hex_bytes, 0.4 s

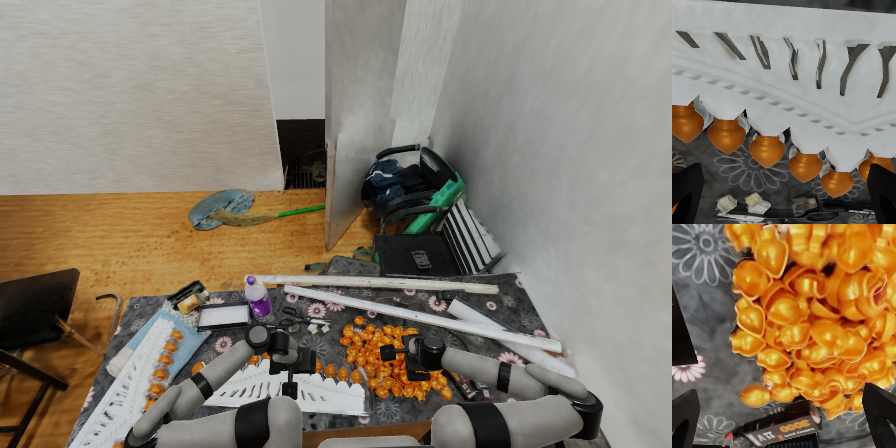R 253 1037 373, 1 100 -1, 0 1 100, 89. L -117 1036 355, 0 100 0, -100 0 -2, 89. Camera 1213, 1 73 69, 100 -1 0

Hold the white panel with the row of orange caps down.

87280D81E7E77F967F2657CA82383A7F27E68162F6
